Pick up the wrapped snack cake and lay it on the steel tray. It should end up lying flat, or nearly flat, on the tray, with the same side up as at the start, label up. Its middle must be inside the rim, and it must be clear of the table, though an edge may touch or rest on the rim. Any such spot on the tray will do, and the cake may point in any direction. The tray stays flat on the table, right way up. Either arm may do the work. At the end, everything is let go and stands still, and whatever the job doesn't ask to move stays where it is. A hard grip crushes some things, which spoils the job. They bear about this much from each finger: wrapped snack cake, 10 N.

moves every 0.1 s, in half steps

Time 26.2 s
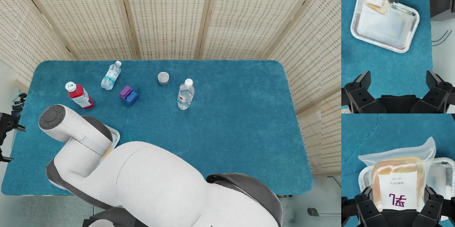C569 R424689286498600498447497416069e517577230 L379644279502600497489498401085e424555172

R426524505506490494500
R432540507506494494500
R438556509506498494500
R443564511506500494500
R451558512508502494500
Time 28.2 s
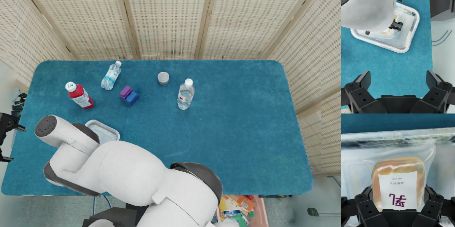C569 R408711286499600497450497413069e503598236 L379644279502600497489498401085e424555172

R494500504508502498500
R496500500
hold
hold
R502500504
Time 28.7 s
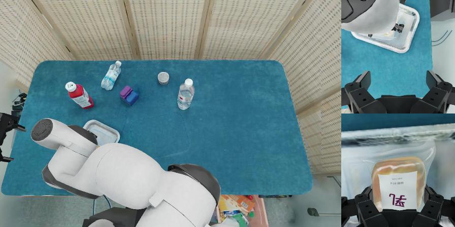C569 R407711286500600500450500414069e502598235 L379644279502600497489498401085e424555172

hold
hold
hold
hold
R502500498500500500516
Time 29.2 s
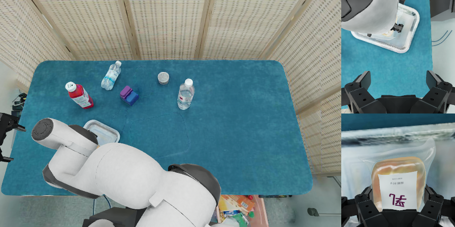C569 R407711287500600500449500414070e502598236 L379644279502600497489498401085e424555172

R502500498500500500516
R502500498500500500515
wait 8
R502488496
R502476498
R502442498
